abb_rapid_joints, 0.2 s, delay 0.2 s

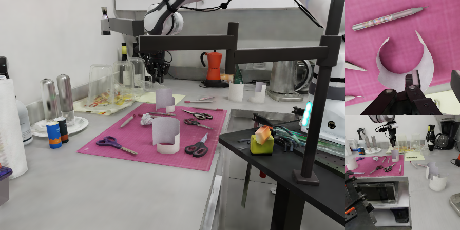R joints 28 49 -6 -80 5 128 77, 674 291 146, 1 0 -100, 83 56 1, 40. Camera -506 759 413, 86 -40 -33, -42 -91 0
MoveAbsJ [27.9,48.8,-5.9,-79.7,5.2,128.1,76.6], vmax, fine, tool0;
g_MoveTo 39.6;

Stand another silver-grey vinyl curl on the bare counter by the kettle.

MoveAbsJ [27.7,50.3,-6.0,-77.6,5.2,127.1,78.1], vmax, fine, tool0;
g_MoveTo 39.7;
